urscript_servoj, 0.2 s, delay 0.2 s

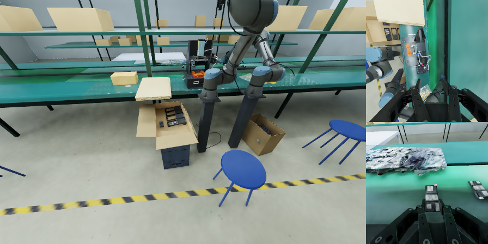R joints -90 -145 -75 -7 88 3, 908 -358 780, 70 -5 -71, -7 -100 0, 39. L joints -80 -67 -69 -117 84 284, 311 108 1355, 33 -3 -94, 94 -9 34, 61. Camera -926 608 1254, 77 -13 -63, -17 -99 0
servoj([-1.5658, -2.5296, -1.3027, -0.1227, 1.5380, 0.0467]) # right
rq_move(141) # right
servoj([-1.4020, -1.1643, -1.1990, -2.0400, 1.4656, 4.9600]) # left
rq_move(76) # left

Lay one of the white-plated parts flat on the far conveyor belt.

servoj([-1.5651, -2.5477, -1.3010, -0.1083, 1.5370, 0.0470]) # right
rq_move(255) # right
rq_move(75) # left
